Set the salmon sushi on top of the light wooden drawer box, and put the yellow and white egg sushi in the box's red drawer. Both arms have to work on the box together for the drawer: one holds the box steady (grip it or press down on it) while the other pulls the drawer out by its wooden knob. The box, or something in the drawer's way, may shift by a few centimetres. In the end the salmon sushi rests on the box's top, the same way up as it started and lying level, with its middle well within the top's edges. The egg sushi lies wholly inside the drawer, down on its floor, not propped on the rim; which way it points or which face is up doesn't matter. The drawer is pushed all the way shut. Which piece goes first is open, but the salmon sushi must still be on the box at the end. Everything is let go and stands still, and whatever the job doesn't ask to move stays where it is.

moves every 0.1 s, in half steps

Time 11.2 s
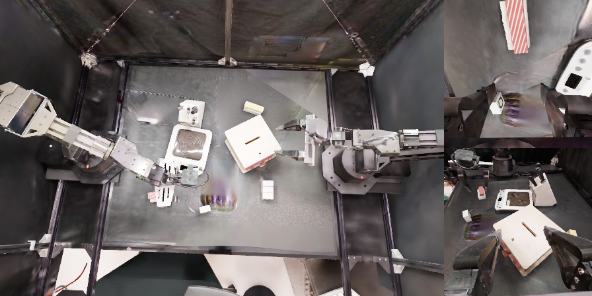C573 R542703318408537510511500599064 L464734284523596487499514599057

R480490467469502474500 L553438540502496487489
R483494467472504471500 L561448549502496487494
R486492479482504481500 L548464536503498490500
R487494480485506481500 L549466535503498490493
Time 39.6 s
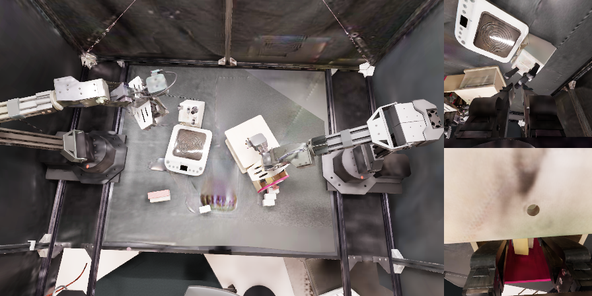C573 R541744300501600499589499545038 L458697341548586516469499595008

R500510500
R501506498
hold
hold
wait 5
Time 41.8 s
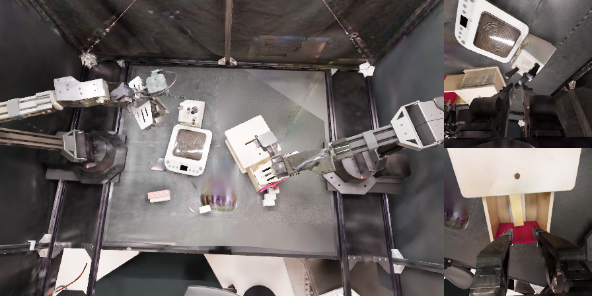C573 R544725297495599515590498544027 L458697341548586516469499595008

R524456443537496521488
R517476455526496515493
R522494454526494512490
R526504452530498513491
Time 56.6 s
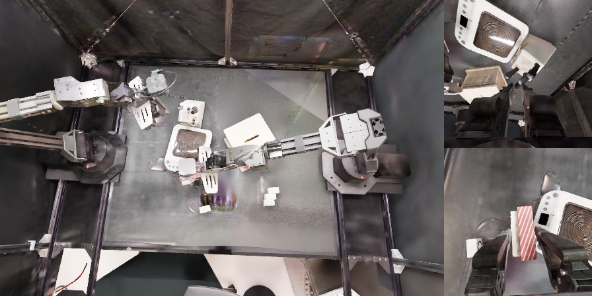C573 R475730295438578489482500598036 L458697341548586516469499595007

R545480540
R548484539
R559482542
R570478550
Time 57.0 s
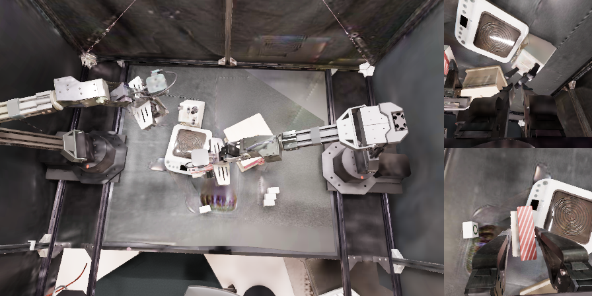C573 R485726301438577489482499598036 L458697341548586516469499595007

R548488539
R549488538
R561488539
R571484549
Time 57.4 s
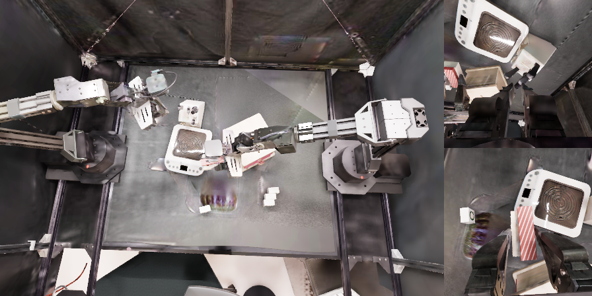C573 R494723306437577489482499598036 L458697341548586516469499595007

R550492540
R553496536
R563494536
R572488547
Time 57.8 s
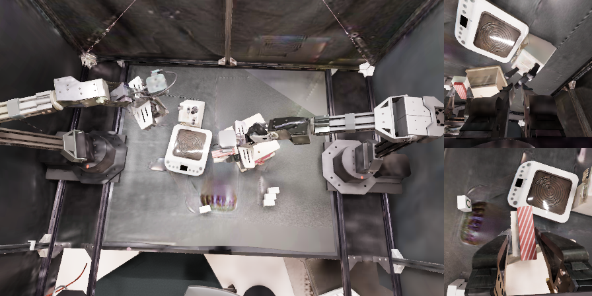C573 R503719312437576489482499598036 L458697341548586516469499595007

R551498536
R551500532497504498490
R561498536
R572492545
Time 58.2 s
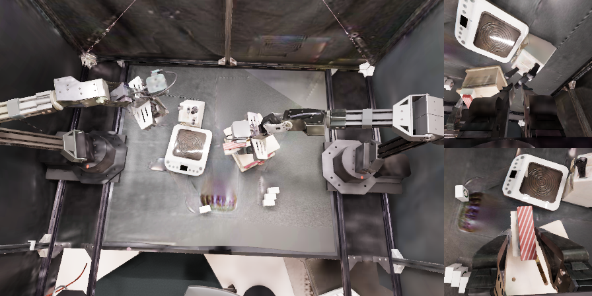C573 R512716318436576489482499598036 L458697341548586516469499595007

R552500534496504495490
R547510528496504495490
R547516524
R549518528
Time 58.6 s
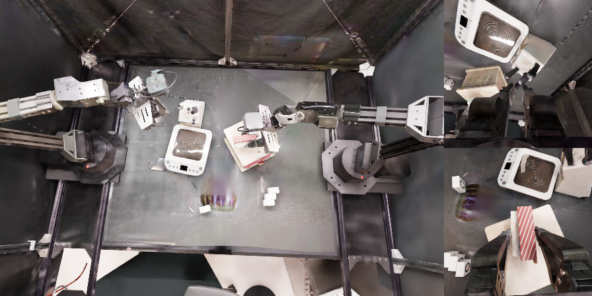C573 R520715323436576489482499598036 L458697341548586516469499595007

R541514526
R529516517496502495490
R521524509496502495490
R515532507
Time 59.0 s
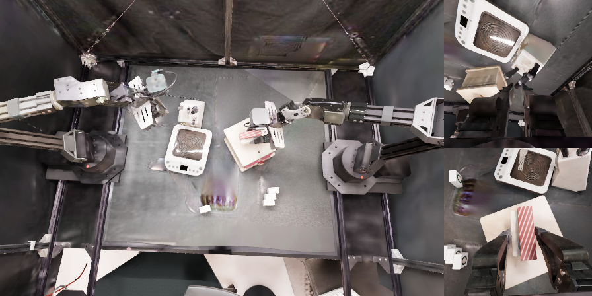C573 R524715326436576489482499598036 L458697341548586516469499595007

R514536505
R512534507
R511534506
R511536506496502495490
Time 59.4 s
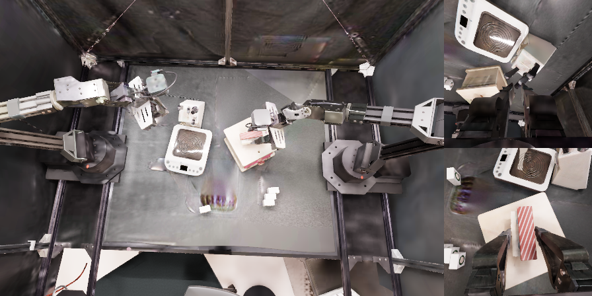C573 R524717326435575490482498598036 L458697341548586516469499595007

R511536506496502495490
R511534506495502494490
R508528506495504494490
R508526503496502492490
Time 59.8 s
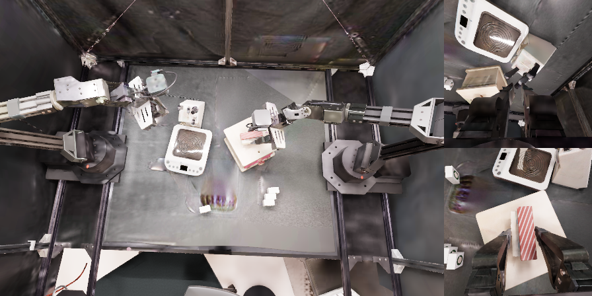C573 R525719327435575489482498598036 L458697341548586516469499595007

R507526500496502492490
R507524500498502493490
R506522502496502495490
R504518501496502495490
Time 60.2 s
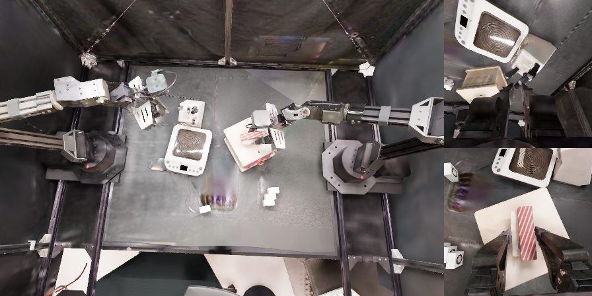C573 R525721327436576489483500598036 L458697341548586516469499595007

R503512502
R504506501
R503504500
hold
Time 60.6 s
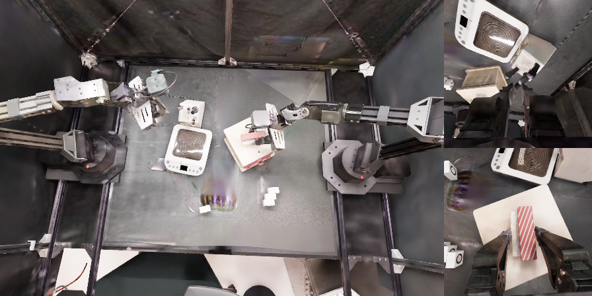C573 R526722327437577489483500599036 L458697341548586516469499595007

hold
hold
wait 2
R500500500500500500521
R500498500500500500521
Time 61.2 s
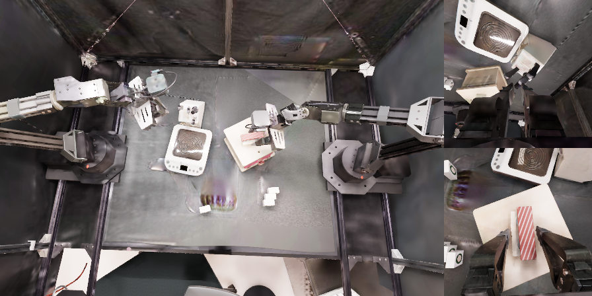C573 R526722327437577489483501599046 L458697341548586516469499595007

R500500500500500500516
hold
hold
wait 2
R514482501
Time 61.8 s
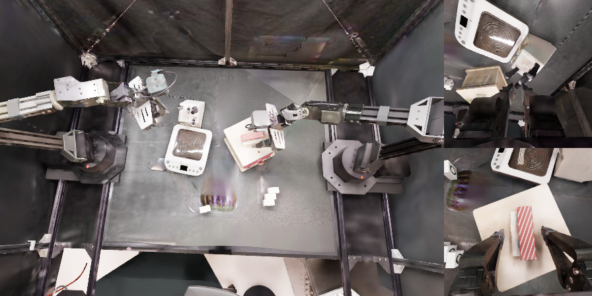C573 R526722327437577489483501599056 L458697341548586516469499595007

R529464505
R546436505
R559420505
R557422498
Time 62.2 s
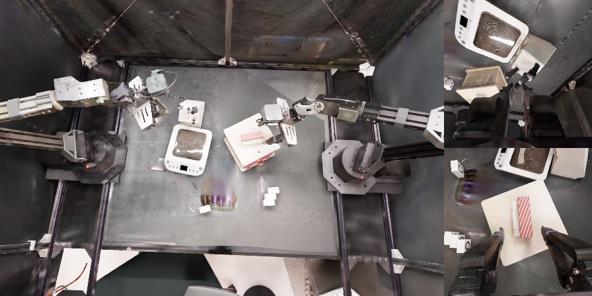C573 R534712327438577489484501599056 L458697341548586516469499595007

R549426495
R525450497
R507470500
R498484503
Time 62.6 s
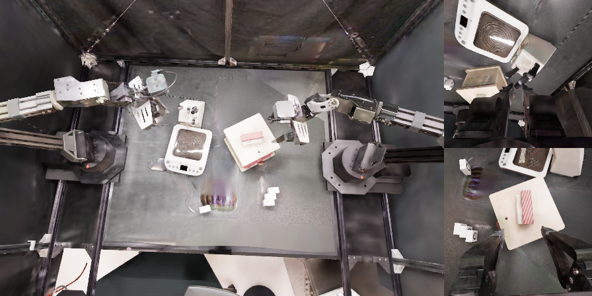C573 R540706326438578488483501599056 L458697341548586516469499595007

R495488504
R496488502
R495486504
R498492503
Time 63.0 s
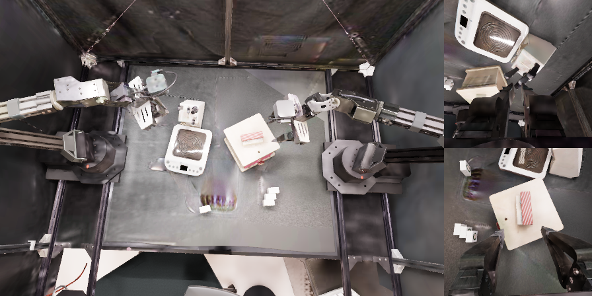C573 R539705327438577489483501599056 L458697341548586516469499595007

R497494500
hold
R499496502
hold
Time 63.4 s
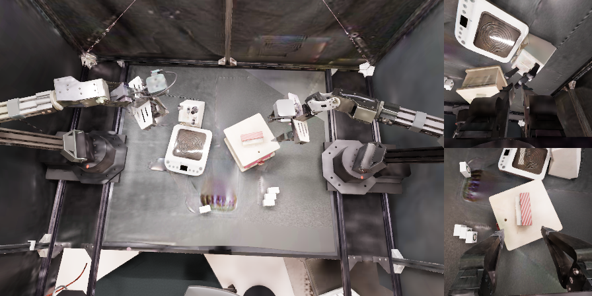C573 R539705327437577489483501599056 L458697341548586516469499595007

hold
hold
hold
hold
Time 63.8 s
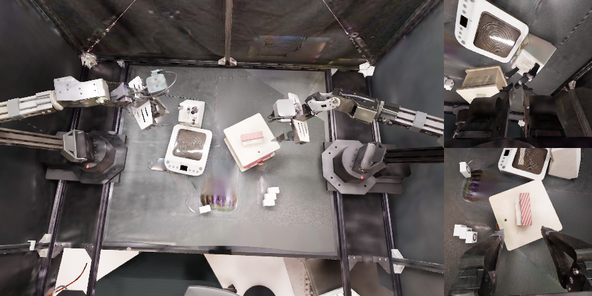C573 R539704327437577489483501599056 L458697341548586516469499595007

hold
hold
hold
hold
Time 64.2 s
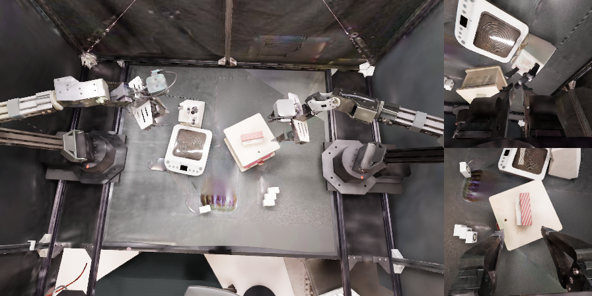C573 R539704327437577489483501599056 L458697341548586516469499595007

hold
hold
hold
hold
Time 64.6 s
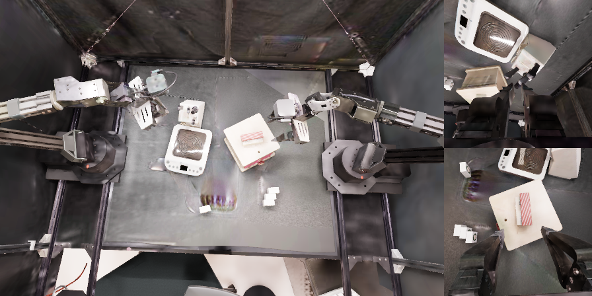C573 R539704327437577489483501599056 L458697341548586516469499595007

done
